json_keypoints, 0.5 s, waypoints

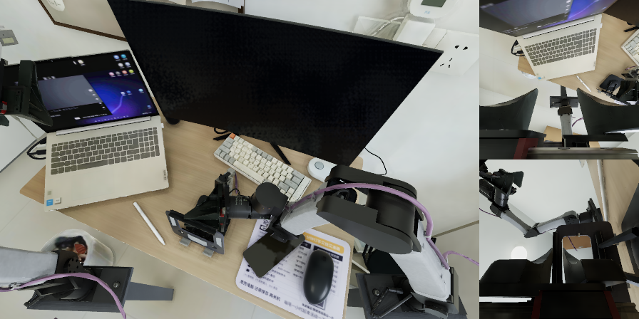R 136 129 123, -4 99 12, -36 10 -93, 21. L 275 450 304, 46 2 -89, 3 -100 -1, 87. Camera -23 3 626, 54 3 -84, 3 -100 -1
{"right": {"points": [140.7, 10.3, 109.3, 143.6, 127.5, 142.2, 129.0, 131.4, 104.3]}, "left": {"points": [220.2, 448.0, 410.4, 276.6, 396.8, 303.3, 273.5, 503.8, 304.1]}}

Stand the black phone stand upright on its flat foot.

{"right": {"points": [155.1, 5.6, 98.7, 159.9, 123.0, 129.6, 146.7, 126.7, 94.8]}, "left": {"points": [220.2, 448.0, 410.5, 276.6, 396.8, 303.4, 273.5, 503.8, 304.1]}}
